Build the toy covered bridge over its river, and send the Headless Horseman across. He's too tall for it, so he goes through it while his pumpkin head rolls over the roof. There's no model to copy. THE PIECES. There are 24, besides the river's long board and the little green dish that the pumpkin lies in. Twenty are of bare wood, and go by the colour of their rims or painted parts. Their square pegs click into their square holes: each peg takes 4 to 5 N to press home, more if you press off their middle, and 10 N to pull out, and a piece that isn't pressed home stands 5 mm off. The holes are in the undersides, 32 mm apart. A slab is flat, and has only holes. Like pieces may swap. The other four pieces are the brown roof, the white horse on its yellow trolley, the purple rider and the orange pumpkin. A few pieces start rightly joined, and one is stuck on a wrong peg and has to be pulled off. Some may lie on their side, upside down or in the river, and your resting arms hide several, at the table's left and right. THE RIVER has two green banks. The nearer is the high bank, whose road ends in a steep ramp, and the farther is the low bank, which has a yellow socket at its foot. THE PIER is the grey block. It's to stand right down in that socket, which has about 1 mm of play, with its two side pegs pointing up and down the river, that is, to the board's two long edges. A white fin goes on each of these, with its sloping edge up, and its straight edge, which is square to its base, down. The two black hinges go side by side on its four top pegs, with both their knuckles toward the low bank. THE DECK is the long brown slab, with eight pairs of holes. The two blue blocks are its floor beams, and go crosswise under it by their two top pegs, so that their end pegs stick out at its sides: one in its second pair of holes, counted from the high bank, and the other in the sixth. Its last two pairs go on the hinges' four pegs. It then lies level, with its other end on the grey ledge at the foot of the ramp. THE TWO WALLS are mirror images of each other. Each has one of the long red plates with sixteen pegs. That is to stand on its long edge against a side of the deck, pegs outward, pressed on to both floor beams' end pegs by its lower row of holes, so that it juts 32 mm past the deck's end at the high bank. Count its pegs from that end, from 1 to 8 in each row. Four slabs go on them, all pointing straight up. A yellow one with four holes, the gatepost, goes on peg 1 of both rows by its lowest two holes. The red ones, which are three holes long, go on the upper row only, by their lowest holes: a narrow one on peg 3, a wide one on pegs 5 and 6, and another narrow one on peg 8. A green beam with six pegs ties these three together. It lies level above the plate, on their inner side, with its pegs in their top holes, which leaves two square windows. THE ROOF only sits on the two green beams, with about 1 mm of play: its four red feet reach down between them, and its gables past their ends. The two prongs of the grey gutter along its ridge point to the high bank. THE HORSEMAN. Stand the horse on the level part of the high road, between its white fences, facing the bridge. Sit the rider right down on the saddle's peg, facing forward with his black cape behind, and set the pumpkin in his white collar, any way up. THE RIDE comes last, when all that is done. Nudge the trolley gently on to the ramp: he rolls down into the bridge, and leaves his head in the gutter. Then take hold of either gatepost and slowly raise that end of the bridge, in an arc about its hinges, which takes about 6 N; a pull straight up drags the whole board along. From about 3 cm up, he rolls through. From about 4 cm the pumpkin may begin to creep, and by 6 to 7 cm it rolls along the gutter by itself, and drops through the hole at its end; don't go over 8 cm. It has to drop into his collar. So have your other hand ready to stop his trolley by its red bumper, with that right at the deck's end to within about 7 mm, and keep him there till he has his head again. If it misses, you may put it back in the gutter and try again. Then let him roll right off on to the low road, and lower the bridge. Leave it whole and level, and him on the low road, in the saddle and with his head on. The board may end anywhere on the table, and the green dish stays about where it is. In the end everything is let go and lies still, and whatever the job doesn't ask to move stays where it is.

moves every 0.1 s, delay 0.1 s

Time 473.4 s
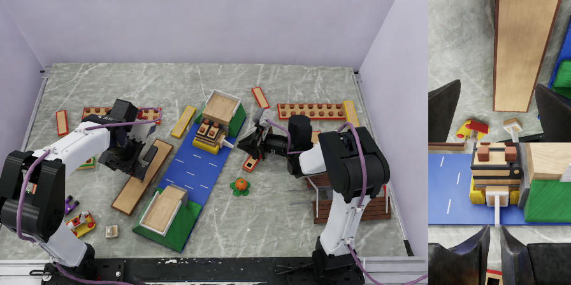C559 R527733385411525538539501592012 L449736360511597520591498459086

L518500511504501498500
L516500510504501498500
L515500510504501498500
L515500509504501498500
